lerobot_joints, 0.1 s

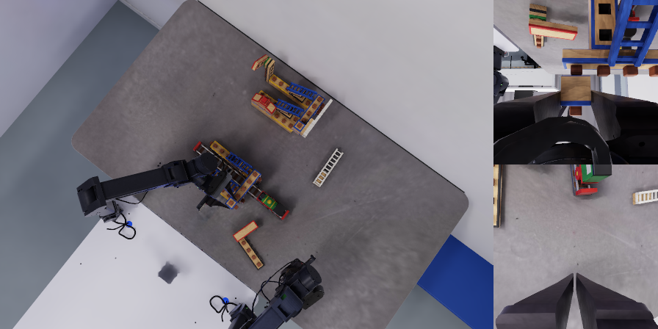R joints -11 68 64 -62 -7 88, 272 -329 183, 40 6 -92, 91 -13 39, 3. L joints -34 99 71 -20 47 40, 296 -34 182, -2 -87 -50, 100 -2 -1, 31. Camera 296 -116 1526, 10 9 -99, 61 -79 -1
{"right_j1.pos": -11.0, "right_j2.pos": 68.2, "right_j3.pos": 63.9, "right_j4.pos": -61.6, "right_j5.pos": -6.7, "right_j6.pos": 88.4, "right_grip.pos": 3, "left_j1.pos": -34.3, "left_j2.pos": 99.0, "left_j3.pos": 71.2, "left_j4.pos": -20.1, "left_j5.pos": 47.1, "left_j6.pos": 40.0, "left_grip.pos": 35}

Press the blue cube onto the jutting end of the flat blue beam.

{"right_j1.pos": -11.0, "right_j2.pos": 68.2, "right_j3.pos": 63.9, "right_j4.pos": -61.6, "right_j5.pos": -6.7, "right_j6.pos": 88.4, "right_grip.pos": 2, "left_j1.pos": -34.3, "left_j2.pos": 99.2, "left_j3.pos": 70.1, "left_j4.pos": -18.8, "left_j5.pos": 47.0, "left_j6.pos": 40.2, "left_grip.pos": 0}
